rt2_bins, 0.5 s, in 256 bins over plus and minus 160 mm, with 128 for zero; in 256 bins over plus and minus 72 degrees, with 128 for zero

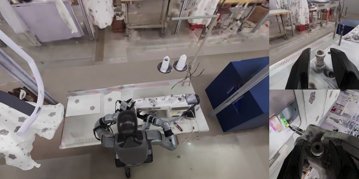R 196 -66 124, 47 77 -44, -2 50 86, 35. L 269 -28 249, 71 -71 -3, -71 -71 -1, 29. Camera -191 -16 1169, 52 -3 -85, -7 -100 -1

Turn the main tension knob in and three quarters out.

0 128 128 128 128 128 128 146 128 127 128 128 128 128 161
